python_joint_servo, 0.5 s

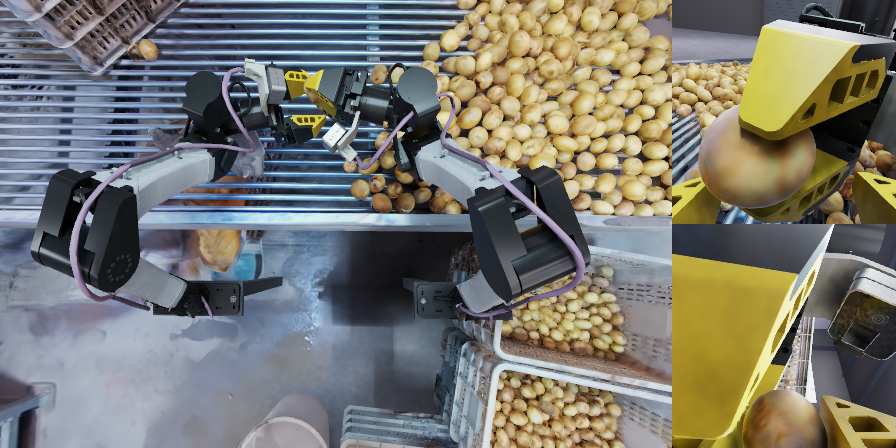R joints 24 106 54 54 -50 -92, 381 7 730, 28 96 2, -7 0 100, 36. L joints -21 107 53 50 57 -3, 372 6 705, 20 -98 -4, -97 -20 11, 67. Camera 78 -64 1265, 12 6 -99, 0 -100 -6
right.servo_j([0.421, 1.846, 0.941, 0.944, -0.865, -1.605])
right.gripper.move(0.036)
left.servo_j([-0.369, 1.865, 0.929, 0.871, 1.002, -0.054])
left.gripper.move(0.067)

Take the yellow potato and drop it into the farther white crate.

right.servo_j([0.373, 1.813, 0.888, 0.908, -0.938, -1.569])
right.gripper.move(0.000)
left.servo_j([-0.345, 1.845, 0.913, 0.915, 1.017, -0.004])
left.gripper.move(0.068)
